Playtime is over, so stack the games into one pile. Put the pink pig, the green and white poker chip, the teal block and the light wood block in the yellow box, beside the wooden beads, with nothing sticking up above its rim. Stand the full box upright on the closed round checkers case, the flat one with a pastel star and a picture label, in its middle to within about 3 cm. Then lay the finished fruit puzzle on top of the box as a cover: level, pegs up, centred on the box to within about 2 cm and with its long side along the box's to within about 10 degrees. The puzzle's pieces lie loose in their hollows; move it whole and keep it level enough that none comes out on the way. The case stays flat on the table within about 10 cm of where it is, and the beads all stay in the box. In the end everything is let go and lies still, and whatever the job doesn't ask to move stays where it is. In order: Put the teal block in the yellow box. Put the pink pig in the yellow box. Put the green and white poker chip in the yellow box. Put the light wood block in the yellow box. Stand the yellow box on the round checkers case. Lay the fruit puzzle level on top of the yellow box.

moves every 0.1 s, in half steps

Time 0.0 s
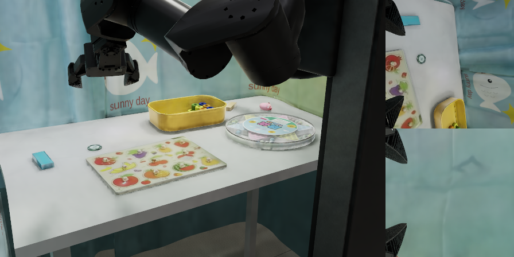C520 R528558632440527575578500562093e612552512 L447561489477560577596501527093e521520382

L483516504497496498493
L464532508493492496493
L455536514493492496486e428526509
L451538516493492496489e425522509
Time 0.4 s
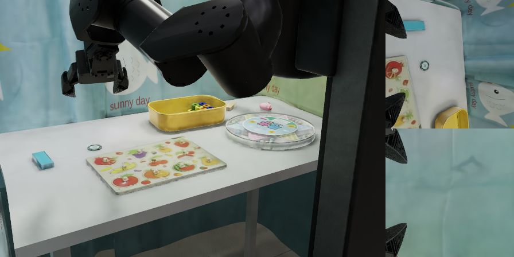C520 R528558632440527575578500562093e612552512 L440567490475564572594500533083e512524384

L450542511490492496486
L451542514490492496491
L451540516492492495489
L453540518493492496492
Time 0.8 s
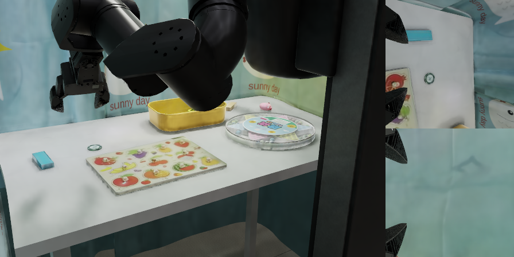C520 R528558632440527575578500562093e612552512 L430576492472570566592500539070e500530390

L451540516493490496491
L451544514492490495494
L450540515492490495493
L450542515492490495495
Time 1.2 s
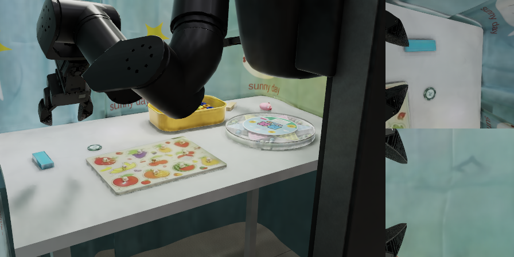C520 R528558632440527575578500562093e612552512 L420585494470575559589499546061e490536398

L451542516492492495495
L453542515490492496500e450508537
L470524509494494498500
L476520508497496498500
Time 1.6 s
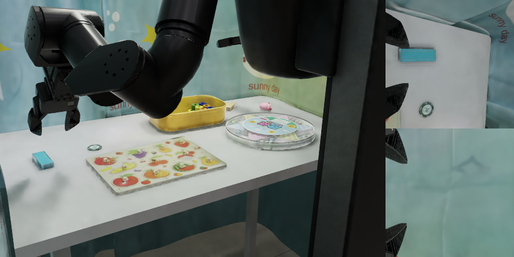C520 R528558632440527575578500562093e612552512 L412592496469579553586500551058e482538404

L473524509495494497500
L471524508495494497500
L481516507
L483514504498498499500
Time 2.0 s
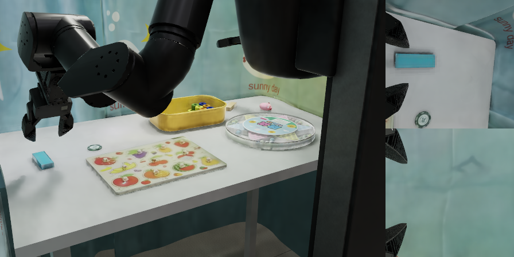C520 R528558632440527575578500562093e612552512 L407596497469581550585500553058e479539408

L485514505497498498500
L487510506e479494508
L488508504498498499500e482492503
L490508501
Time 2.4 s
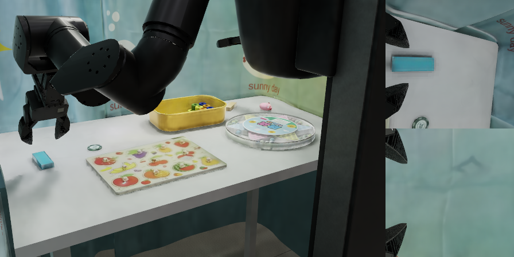C520 R528558632440527575578500562093e612552512 L404598498469582548584500554058e476538410

L493508503498498499500
L493508503
L493506503498498499500
L492506502
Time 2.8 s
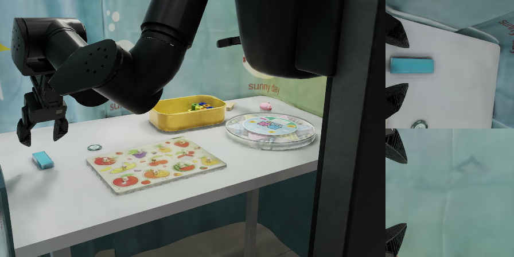C520 R528558632440527575578500562093e612552512 L403600498469582547583500556058e474538411

L494502501e489492498
L497502501e492492495
hold
hold
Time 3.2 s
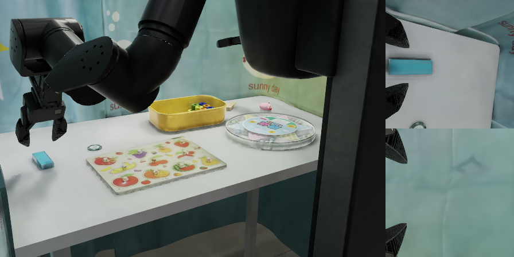C520 R528558632440527575578500562093e612552512 L403600498469582547583500556058e473538411

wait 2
L497520508
L495538516
L495550518498502499493
L495552523500502500493
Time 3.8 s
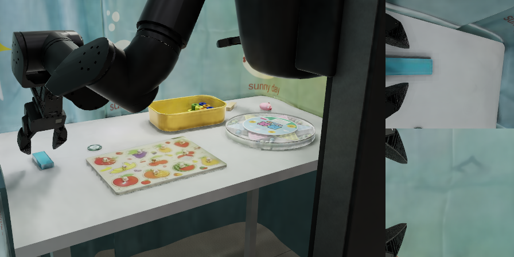C520 R528558632440527575578500562093e612552512 L401607501468582547583500555055e473538413

L495546518500502500494
L499542513
L497522508500500500468
L500506504500500500468
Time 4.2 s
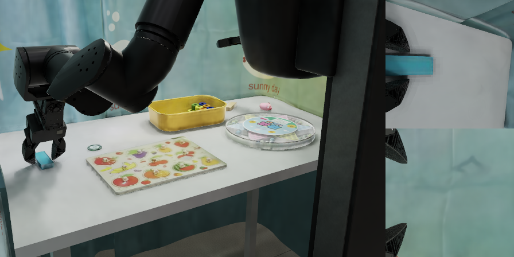C520 R528558632440527575578500562093e612552512 L401614503469583547584500555038e472539415

L498498503500500500476
L499500502500500500489
L499500502500500500489
L499500502500500500489
L500480500
L500460500
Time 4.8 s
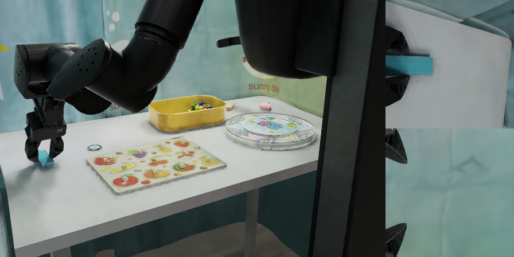C520 R528558632440527575578500562093e612552512 L401612503470583547584500555031e472539415

L496446502
L494446501
L496466502
L496486502
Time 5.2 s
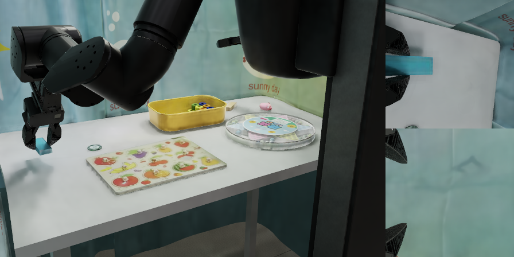C520 R528558632440527575578500562093e612552512 L400604503469583547584500555031e471538415

hold
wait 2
L515484514
L531470529
L540460545
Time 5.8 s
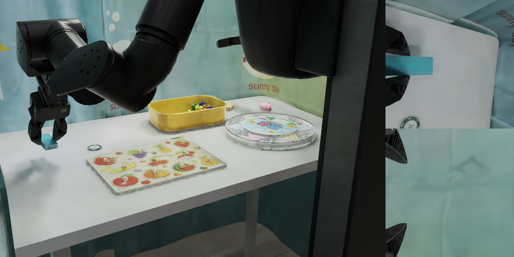C520 R528558632440527575578500562093e612552512 L405601506469583546584501555031e472540418

L543460549
L548466552504502500490
L551470554e511514528
L555482554502504501490e511514528
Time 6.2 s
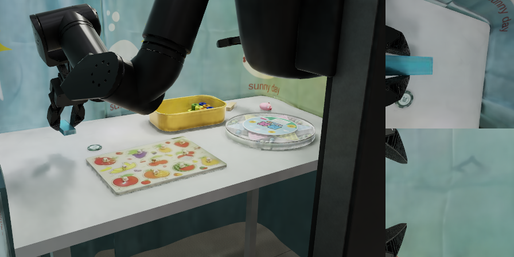C520 R528558632440527575578500562093e612552512 L414595516469582547584500555031e475544424

L552490552
L557496556504504500490
L559498557507502500490
L556500553
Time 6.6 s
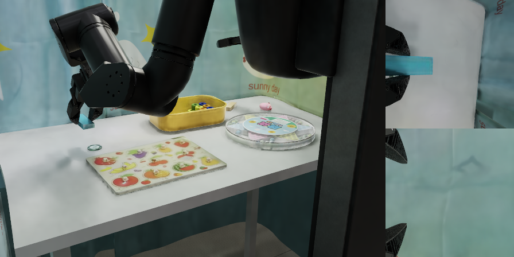C520 R528558632440527575578500562093e612552512 L425594526468581549584500554031e480548431

L558500554503502499490e515510524
L555498554504504500490e507506519
L551504550
L558502551
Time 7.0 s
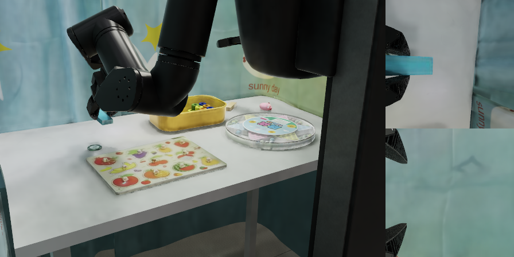C520 R528558632440527575578500562093e612552512 L436595536469580551585500553031e484550436

L560500555503504499490e512506526
L558500554e503502521
L554502549
L556500553
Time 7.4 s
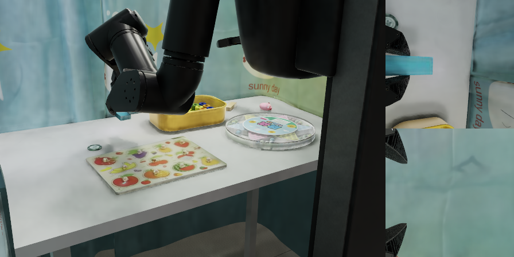C520 R528558632440527575578500562093e612552512 L447595546469580552586500552031e487551442

L558500554500504500490e508502531
L558500554e501500529
L555500552
L559498552501504498490
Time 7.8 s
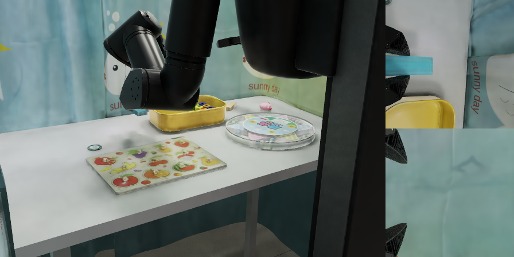C520 R528558632440527575578500562093e612552512 L458595556470580552586500550031e490552450

L558498554
L555498552498504499490e499494539
L558496551e493492541
L553498551497504501490
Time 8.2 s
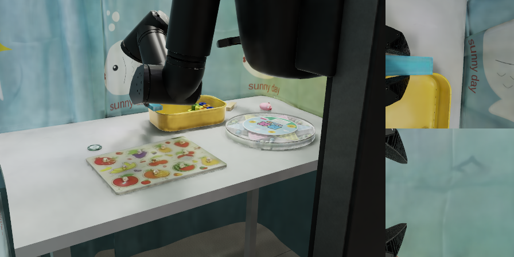C520 R528558632440527575578500562093e612552512 L469594566471581552587500549031e491551458

L559498552498506499490
L558496554
L555496552498504499490e499486547
L558498551e490482548
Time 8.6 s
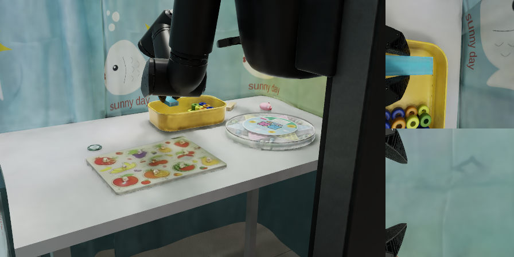C520 R528558632440527575578500562093e612552512 L481594576473581551588499547031e494549467

L550500551497504501490
L549520546
L544534542498504499490
L528550520e480490516
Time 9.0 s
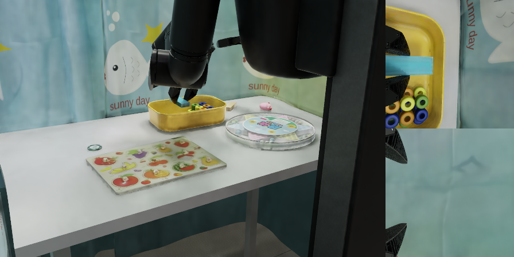C520 R528558632440527575578500562093e612552512 L490599585475582551589499545031e495547474

L512548508e467492503
L495546497
L498528499
L499520502
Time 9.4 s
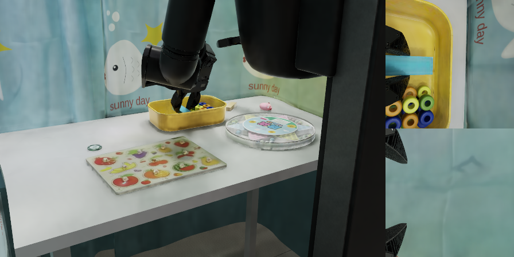C520 R528558632440527575578500562093e612552512 L490606585475583551590499545031e491546474

L499520502e473492504
L498522499e466490505
L492518497
L498514499
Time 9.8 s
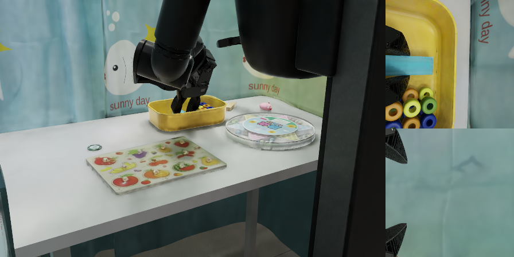C520 R528558632440527575578500562093e612552512 L490610585475583551590500545031e487545474

L499510502
L497510501e480490506
L497510501e474488507
L493510500
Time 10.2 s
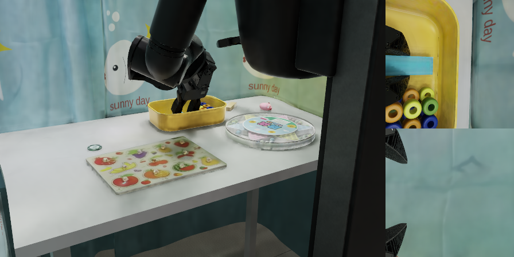C520 R528558632440527575578500562093e612552512 L490612585475583551589499545031e484544474

L497508501499500502514
L499504502499500502511
L499500502500500500508
Le486494503
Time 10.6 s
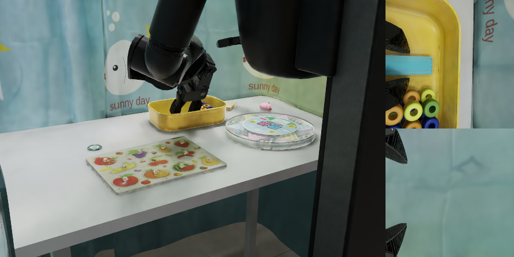C520 R528558632440527575578500562093e612552512 L491613585475583550589500545041e484544475

Le486494503
L494500501
hold
hold
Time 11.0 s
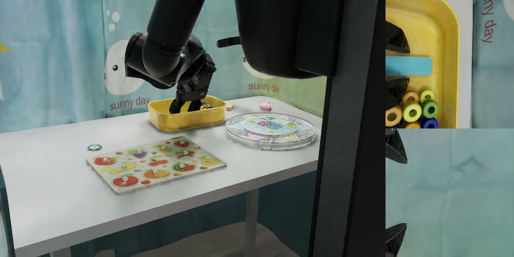C520 R528558632440527575578500562093e612552512 L490613585475583550589500545041e483543475

hold
hold
hold
hold
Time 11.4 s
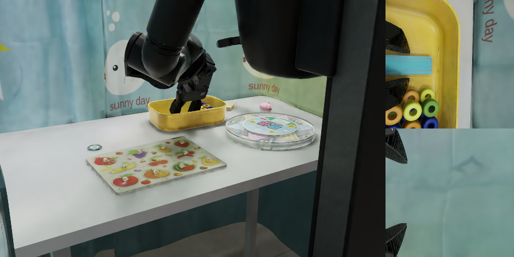C520 R528558632440527575578500562093e613552511 L490613585475583550589500545041e482543475

R509508487512502500500 L500474500
R517518473522504500500 L500448500
R526548452525504497489e567492450 L500428504
R529548447532504499489e575488460 L498424503
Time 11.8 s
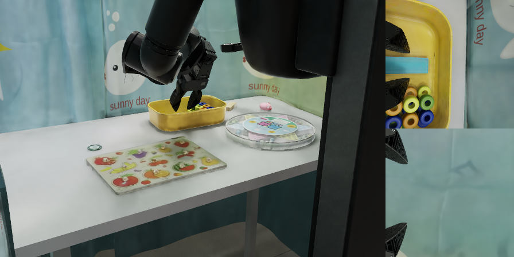C520 R532558628443510582581489558089e620552504 L490603585475583550589500545041e481542475

R532560442532502494484 L487432491502498501500
R531560441533504493489 L475438479503496502500e466494483
R533556445534506488487e538488496 L463468462503494502508e461500461
R532552447531506484491e538488510 L454490454505492503508
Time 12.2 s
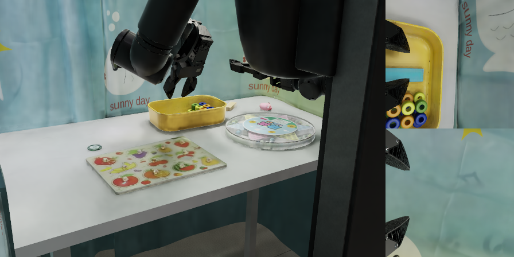C520 R540566617447490584582470548073e628550500 L485593580472582551588500548044e475542470

R525544450528502475489 L453506444503490502511
R523542453523504472492 L453510444502490501507
R523528465518506469492 L453510444502492501509
R517522470513508465495e536484485 L453508444503492502506
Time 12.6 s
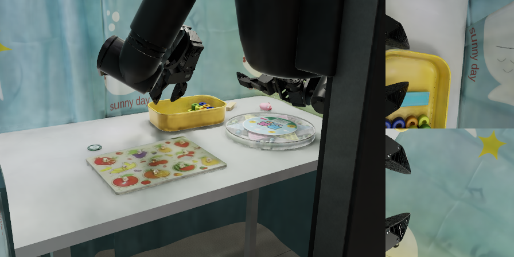C520 R545574609448489585575446538063e633548498 L475594569468580550584500554054e471543458

R513506480507508464495e537484483 L453508444502490504507
R503504481500506462500 L453510444502490504505
R501496487498506466500 L453510444503492502506
R499496490495508466500 L453510444502492501500e498502437
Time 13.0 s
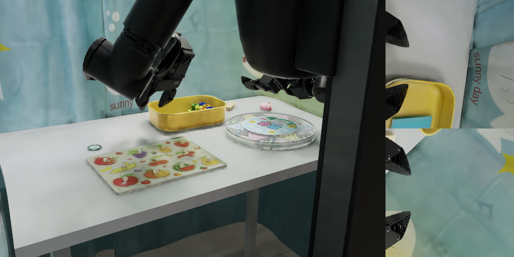C520 R547576607452503588558426534060e638545494 L465596558463578550581501559061e467543446

R499492494491508466500 L451508443502490501500e502502437
R496492495490508467500e499502502 L453508444503490502500
R498490499489508469500e492506516 L451510443502490504500
R494494498484508469500 L454510442502492501500
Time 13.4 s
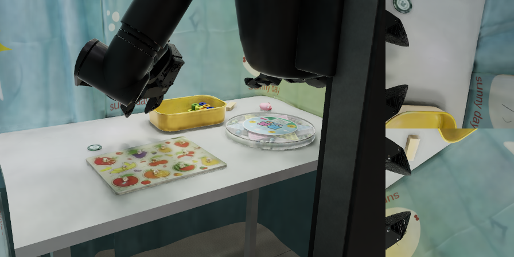C520 R549577607462523590539416538060e636546494 L456598547459577549577501564063e466541434

R499496502482508472500 L453508444502492501500
R499500502477508476500 L450508442502490504500
R510508506472510480500 L453510444502490504505e503484443
R511510509471510486500e474510571 L454510442501492503505e504484446
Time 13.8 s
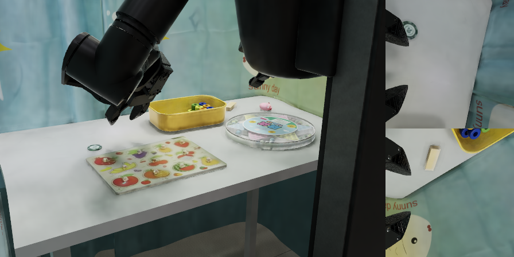C520 R552580607476547585527419553060e630549502 L446599536454575548572501569065e465537423

R519518512468510494500e480504568 L453508444502492501500
R519520515468510501500 L451508443503490502500
R530524517468512506500 L453508444502490504500
R536528518469514508500 L458510447501492503500
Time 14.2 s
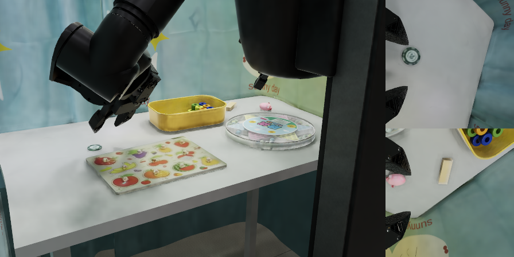C520 R557587609481567572533436569060e627549512 L436601525450573546568500574067e464533413

R539530520468514513500 L476504468
R536530518469512516500 L491502487
R528514516485510509500e488504497
R523512512487508509500e487506491
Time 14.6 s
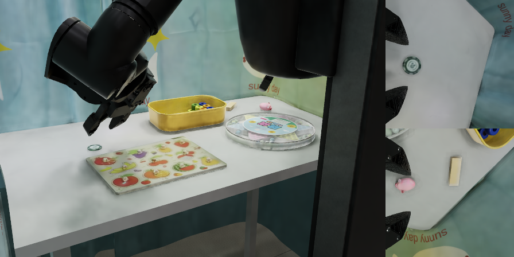C520 R563592611479577560543452577060e626549515 L434601522449573545567500574067e464531411

R518524502481506511500
R527520510485508509500
R516514508487506509500
R508506505494504506500
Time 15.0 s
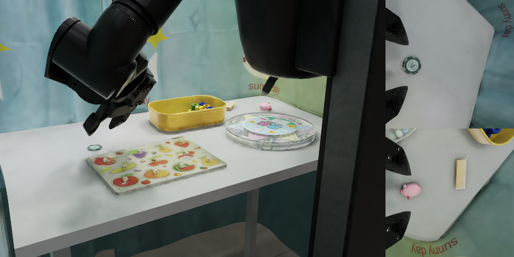C520 R566596612476582552548463579060e625549515 L434601522449573545567500574067e464531411

R507504507495504504500
R506508502492504505500
R510508504495504504500
R507508504495502504500
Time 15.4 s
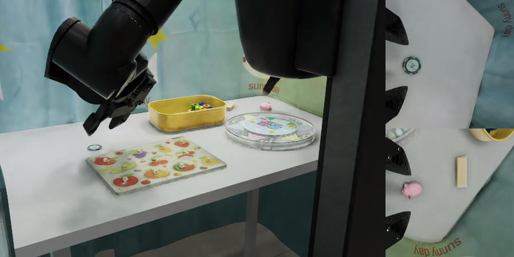C520 R567597612475583549551468580060e625549516 L434601522449573545567500574067e464531411

R508508503493502503500
R510506504493504503500
R508504505495504504500
R505504503
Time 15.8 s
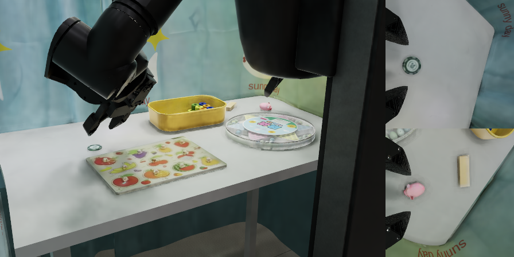C520 R569598613474585547553472580060e624549516 L434601522449573545567500574067e464531411

hold
hold
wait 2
R496520507
R493538515
